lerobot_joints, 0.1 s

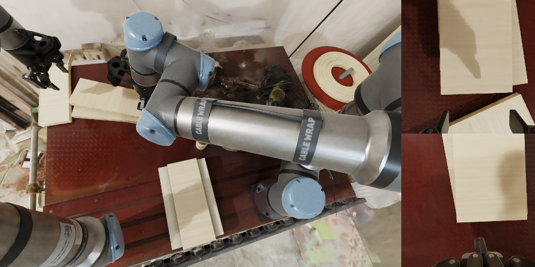R joints -33 -101 -104 -59 91 -8, 417 35 164, 5 11 -99, 90 -43 0, 0. L joints -79 -104 -98 -71 84 125, 567 313 155, -5 -11 -99, -91 41 0, 72. Camera 83 -1 748, 30 -19 -93, -24 -96 12
{"right_j1.pos": -33.3, "right_j2.pos": -100.7, "right_j3.pos": -104.1, "right_j4.pos": -58.9, "right_j5.pos": 91.2, "right_j6.pos": -8.1, "right_grip.pos": 1, "left_j1.pos": -78.8, "left_j2.pos": -104.1, "left_j3.pos": -98.4, "left_j4.pos": -71.4, "left_j5.pos": 84.3, "left_j6.pos": 125.2, "left_grip.pos": 82}

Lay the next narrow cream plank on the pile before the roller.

{"right_j1.pos": -35.8, "right_j2.pos": -101.7, "right_j3.pos": -103.0, "right_j4.pos": -58.6, "right_j5.pos": 91.3, "right_j6.pos": -11.9, "right_grip.pos": 0, "left_j1.pos": -78.8, "left_j2.pos": -104.1, "left_j3.pos": -98.4, "left_j4.pos": -71.4, "left_j5.pos": 84.3, "left_j6.pos": 125.2, "left_grip.pos": 81}
